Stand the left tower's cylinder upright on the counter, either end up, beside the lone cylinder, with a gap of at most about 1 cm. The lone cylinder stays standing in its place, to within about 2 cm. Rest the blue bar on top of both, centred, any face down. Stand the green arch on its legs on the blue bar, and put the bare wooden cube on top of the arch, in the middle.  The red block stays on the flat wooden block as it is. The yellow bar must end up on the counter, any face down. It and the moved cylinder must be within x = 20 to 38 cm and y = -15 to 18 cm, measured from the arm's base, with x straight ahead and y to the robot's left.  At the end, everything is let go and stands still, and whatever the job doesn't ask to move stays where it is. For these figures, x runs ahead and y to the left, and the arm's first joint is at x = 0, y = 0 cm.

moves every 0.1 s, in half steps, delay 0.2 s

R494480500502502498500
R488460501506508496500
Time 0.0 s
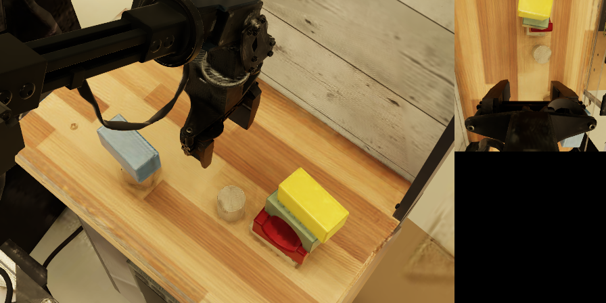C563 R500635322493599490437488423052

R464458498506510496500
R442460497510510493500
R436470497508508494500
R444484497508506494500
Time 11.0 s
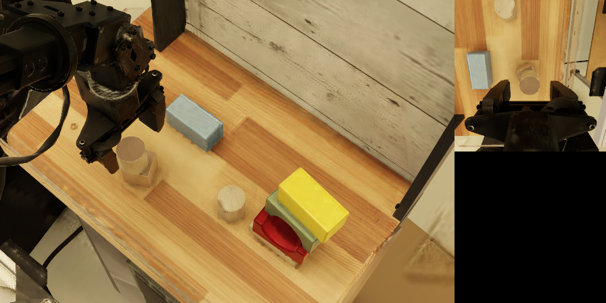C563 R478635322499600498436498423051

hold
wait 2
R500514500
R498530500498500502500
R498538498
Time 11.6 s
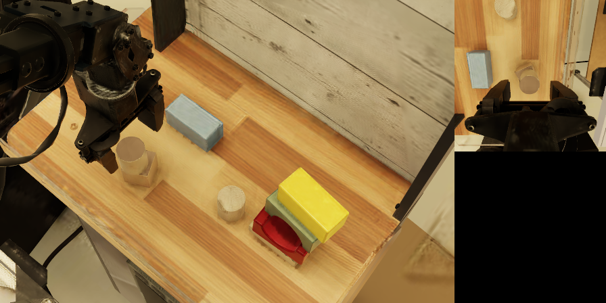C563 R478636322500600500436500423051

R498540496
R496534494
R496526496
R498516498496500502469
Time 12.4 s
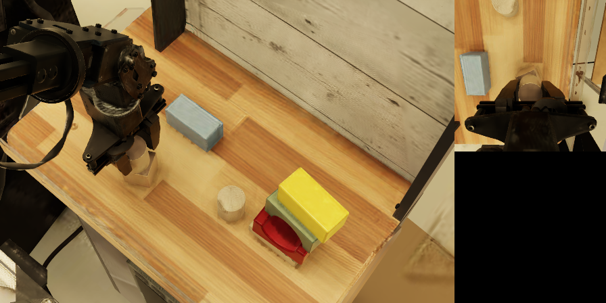C563 R478642322500600500436500423028

R498506496498500502493
R500496502500500500490
R502486506
R502470506
R502456506
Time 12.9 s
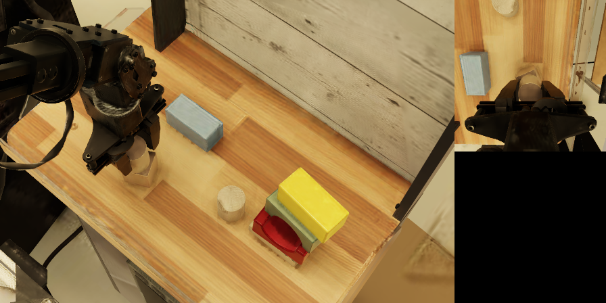C563 R478642322499600499436499423028

R502468504
R502480508506500498490
R502492504
R502492504
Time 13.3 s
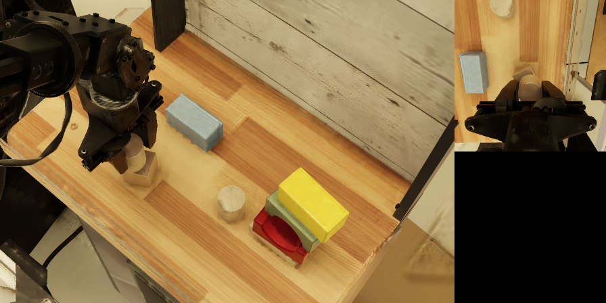C563 R478639321499600497437497423028

R500492504
R502492502
R502494502
R500496502
hold
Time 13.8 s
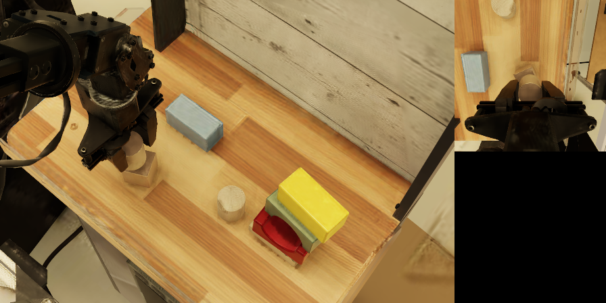C563 R478638322499600498437498423028

hold
R520500495
R539500488
R557512481
R565526476
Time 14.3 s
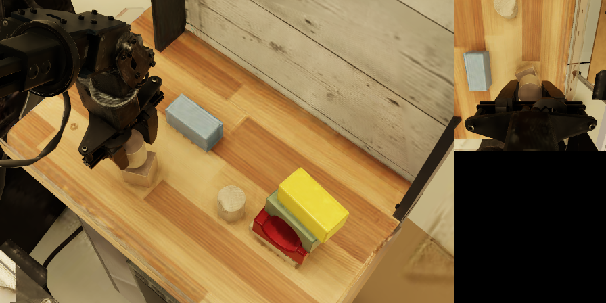C563 R480638322499600499438499422028

R561530481498506502490
R547526483498506502490
R535528488
R528528493
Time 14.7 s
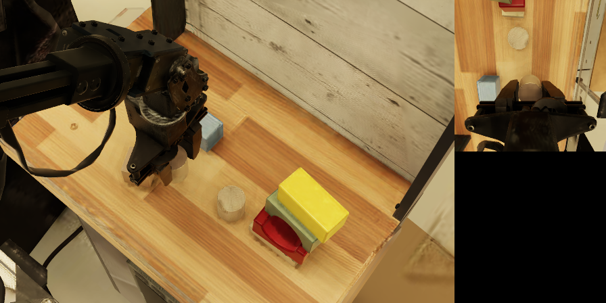C563 R490641318499600498437498422028

R524528493
R520524495
R516520495
R510514495
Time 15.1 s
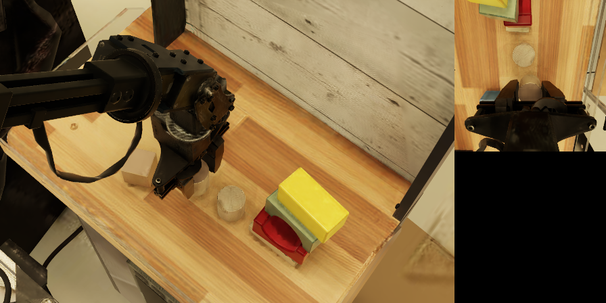C563 R495645317499600498437498423028

R506514498
R506518498
R504522498
R504522498
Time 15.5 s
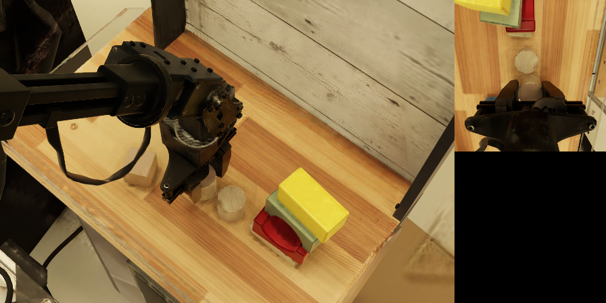C563 R495647317499600499437498423028

R502516496
R502510494
R502506496
R502506496
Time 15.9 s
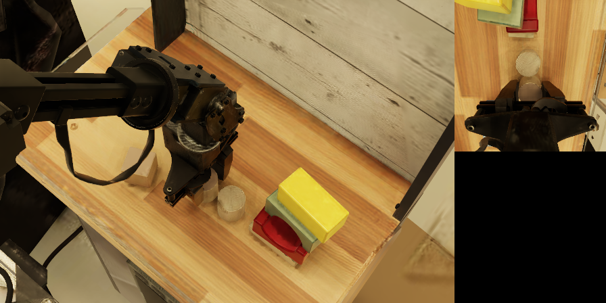C563 R496649317499600499437499423028

R502506496
R502508496
R502504498
hold
hold
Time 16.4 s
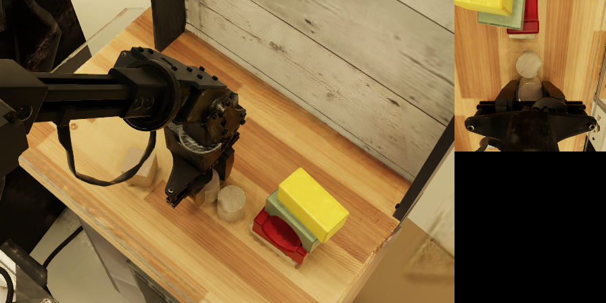C563 R496649317499600499436499423028

hold
R500502500500500500514
R500502500498500500513
R500500500498500500510
hold
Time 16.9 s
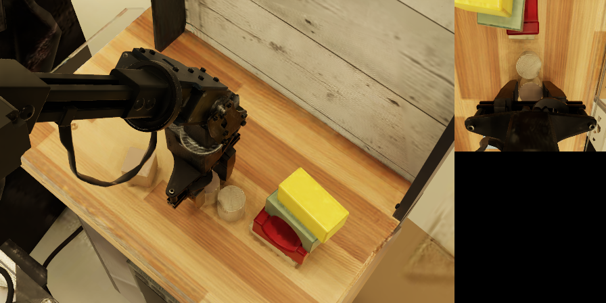C563 R496649317499600499436499423039

hold
hold
R500474504502500500512
R503448510502500498512
R498442534502500498507
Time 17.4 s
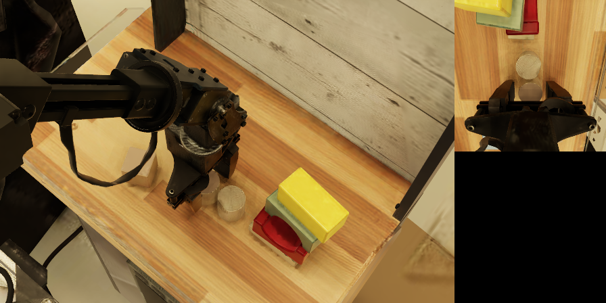C563 R496649316498600498436497423045

R495446560
R491468549
R486488545
R486500543
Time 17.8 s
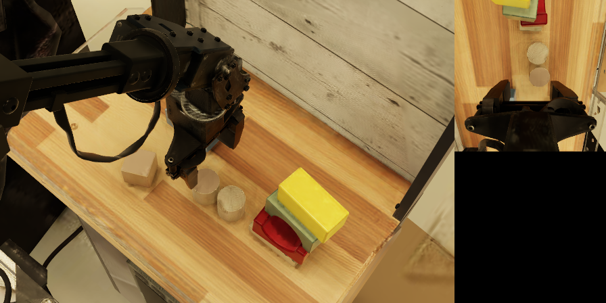C563 R496641324499600500435499424051

R486500547
R486504537
R490504529
R491502523
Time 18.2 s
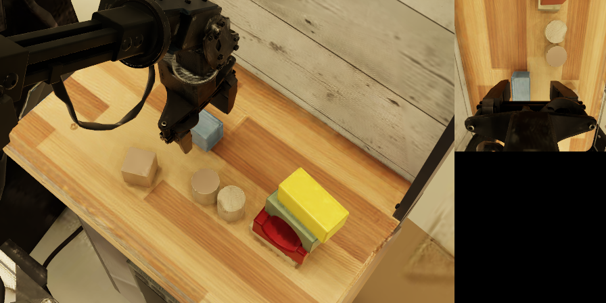C563 R494640331500600501435501424051

R491504519
R491506517
R493506516
R493508516
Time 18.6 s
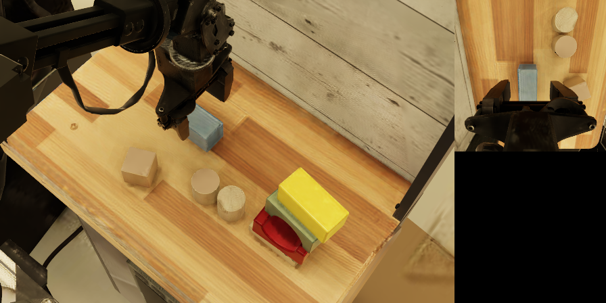C563 R494641334499600501435500424051

R493508516
R495504512
R496500506
R496496506
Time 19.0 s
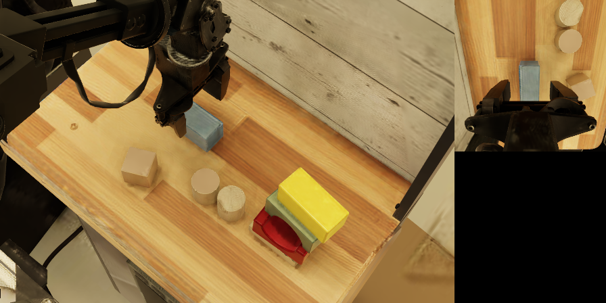C563 R493643336499600500436499424051

R496498506
R496498506
R496498506
R498498504
R498498502
hold
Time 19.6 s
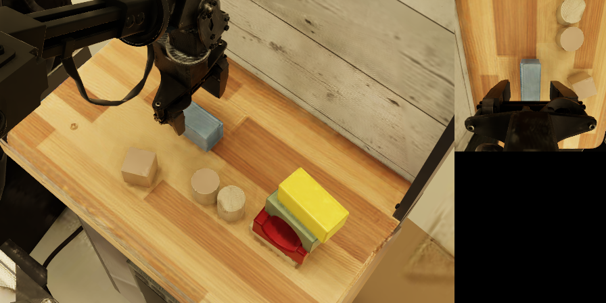C563 R493642336499600500436500423051

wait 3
R498516496498500500500
R494530494496500502500
R494538494
R496538496
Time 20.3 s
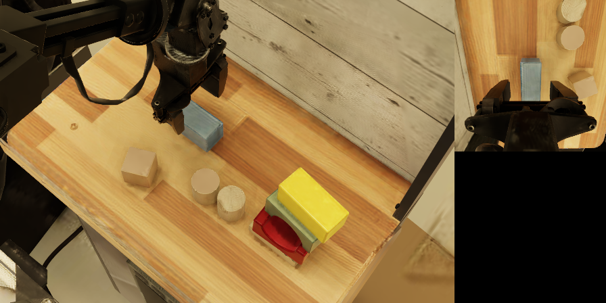C563 R493644337499600499436499423051

R498530496
R496524494
R496514496498500502469
R496508496498500500469
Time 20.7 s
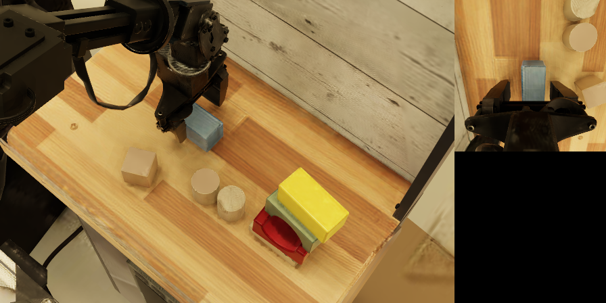C563 R493649337499600500436499423051

R498506496500500500481
R498504496500500500493
R498504496500500500493
R498504496500500502493
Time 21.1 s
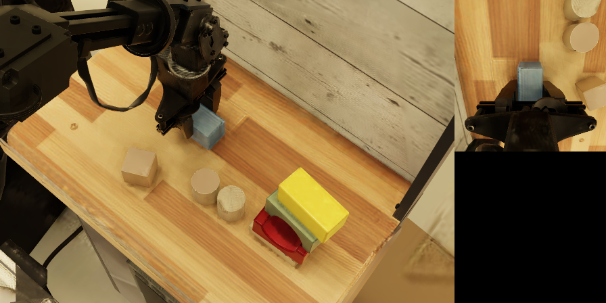C563 R493650337499600499435499424028

R500494502502500500490
R502484506504500498490
R502468504
R502454502
R500466502
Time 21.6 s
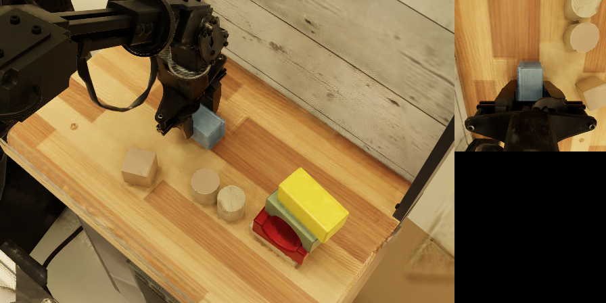C563 R493650337499600500435499424028

R500480504
R500492500
R502492502
R502490502
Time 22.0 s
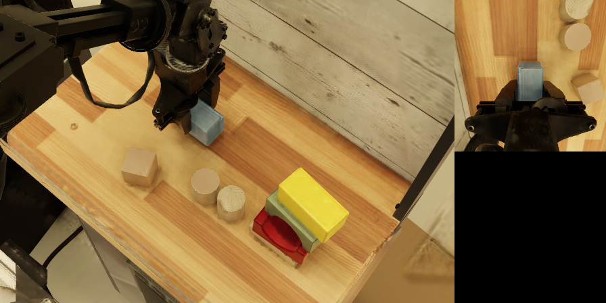C563 R492647337499600499435499424028

R500492502
R500494500
R500494500
hold
hold
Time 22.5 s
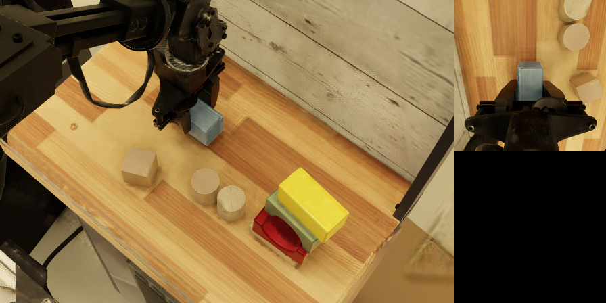C563 R492646336499600499435499424028

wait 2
R503486490500498500490
R507472482
R514468459500496500490
R519472441
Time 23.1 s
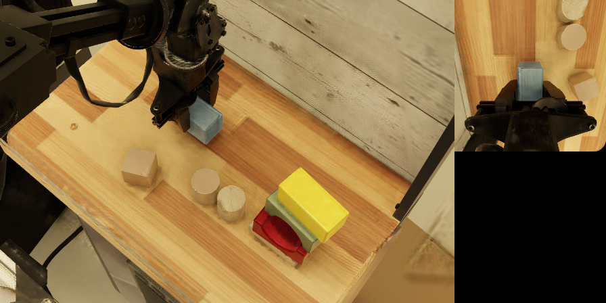C563 R492642336499600500437500422028

R523482437498500502490
R523488439500498502490
R519494441
R519498445500500500490
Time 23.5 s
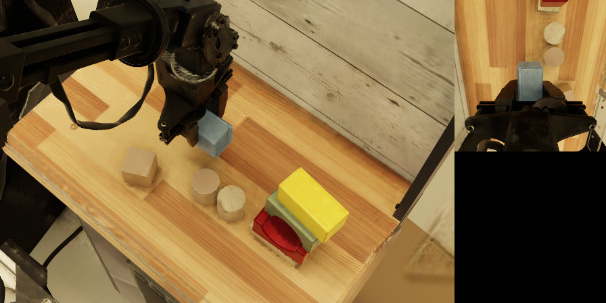C563 R495638326499600499440499420028

R516498457
R512506469500500500490
R511514477
R509518481
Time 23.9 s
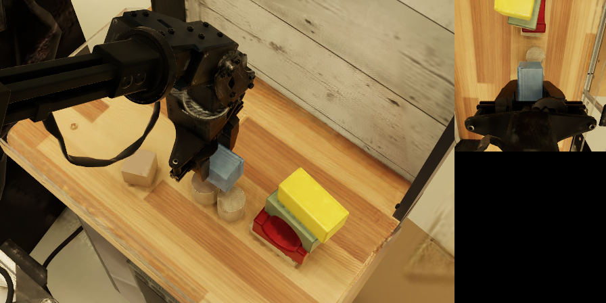C563 R497638317497600498441497419028

R507516484
R505514486
R506514492
R504518496
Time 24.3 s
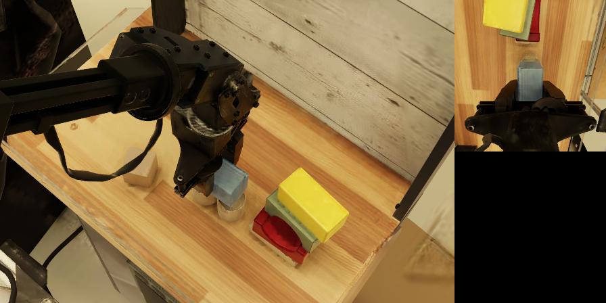C563 R498640315498600499441498420028

R502522496
R504516496
R502512496
R502508496
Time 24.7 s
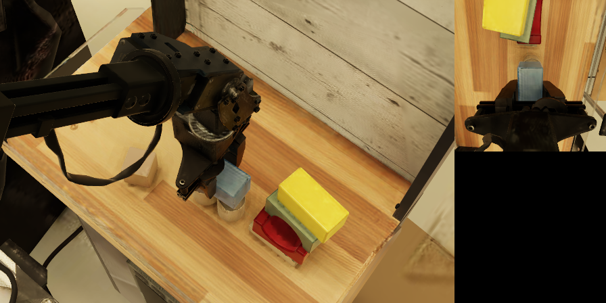C563 R499641315499600500441500420028

R502508496
R502508496
R502508496
R502506498
R502504498
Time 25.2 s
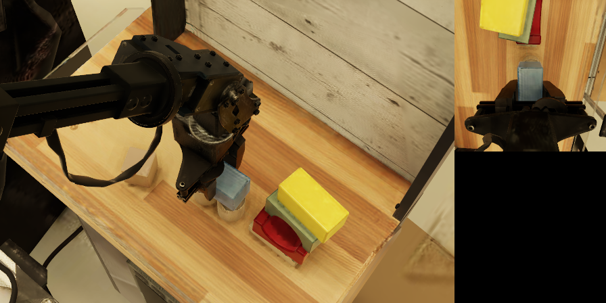C563 R499641315499600500441499419028

hold
hold
hold
hold
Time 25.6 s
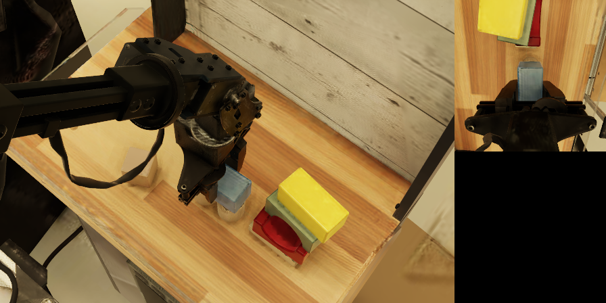C563 R499642315499600500441499419028

R500500500500498502514
R500498500500498500513
R500500500500500500510
R500500500
hold
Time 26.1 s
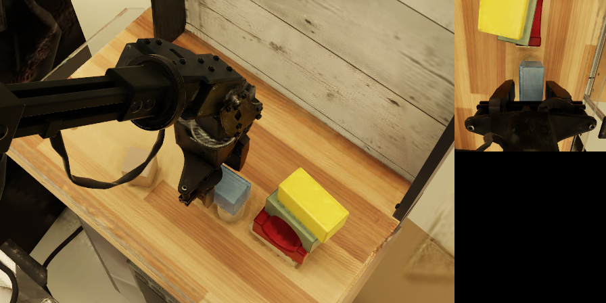C563 R499642315499600500442499419040

hold
R504474504502502498512
R508448508504502496512
R522426497502508498507
R539410488502514498500
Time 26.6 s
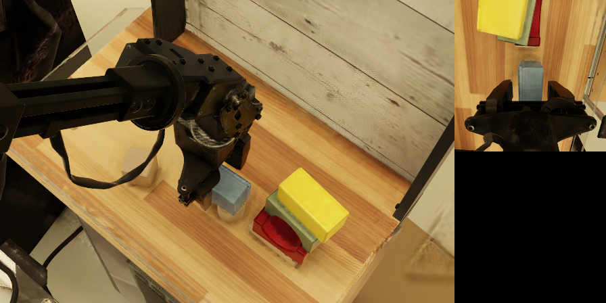C563 R498641314496600498442496419050

R555426477502518496500
R561446473502516496500
R559460471500514498500
R541474480500508498500
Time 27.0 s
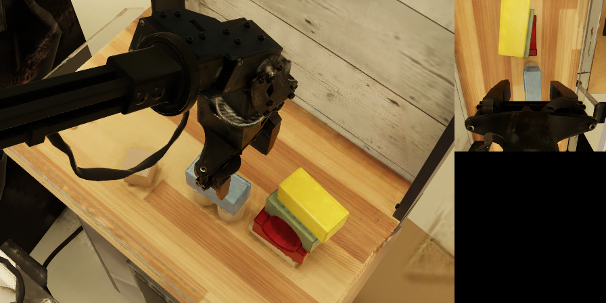C563 R508626310497600499432497427051

R533486482500506498500
R533492482500504498500
R533492482500506498500
R527496485
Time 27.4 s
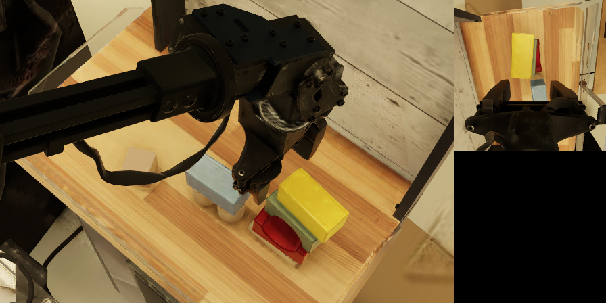C563 R514623307500600501429501430051

R521496487498502500500
R518496491
R514502491498502502500
R512508493
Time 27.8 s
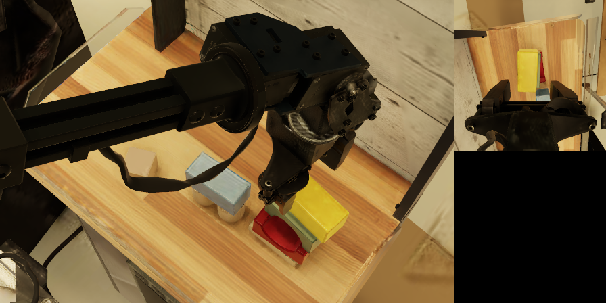C563 R518622305500600501427500432051

R510510493498502500500
R512508495
R508504498
R506502498
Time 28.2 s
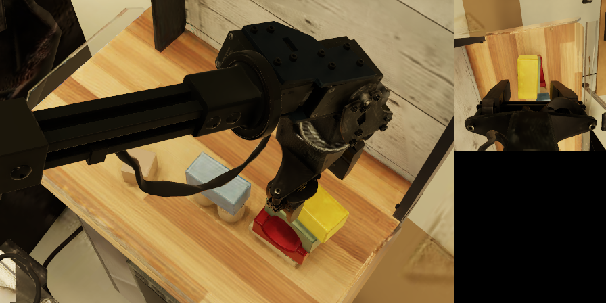C563 R519624304498600499426498433051

R506498500
R506498500
R504498500
R504498500
R504498500
R504498502
hold
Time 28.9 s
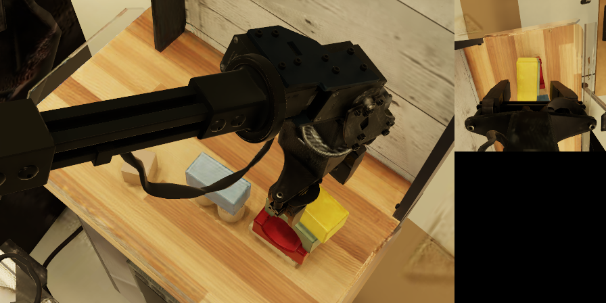C563 R520625304498600499426498433051

hold
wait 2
R496516502
R492530506500500502500
R490538503
